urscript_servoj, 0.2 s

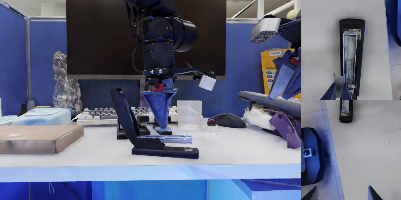R joints -5 92 68 -61 -36 -83, 306 -225 116, 9 56 -82, 98 -18 -2, 55. L joints -44 135 123 -72 -2 58, 349 -26 60, 5 -8 -100, -98 20 -7, 10. Camera -32 -5 117, 100 1 -4, 1 -100 0
servoj([-0.0918, 1.6050, 1.1950, -1.0594, -0.6235, -1.4433]) # right
rq_move(95) # right
servoj([-0.7660, 2.3481, 2.1539, -1.2639, -0.0334, 1.0037]) # left
rq_move(227) # left

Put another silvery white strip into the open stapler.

rq_move(92) # right
servoj([-0.7674, 2.3305, 2.1115, -1.2328, -0.0268, 1.0098]) # left
rq_move(255) # left
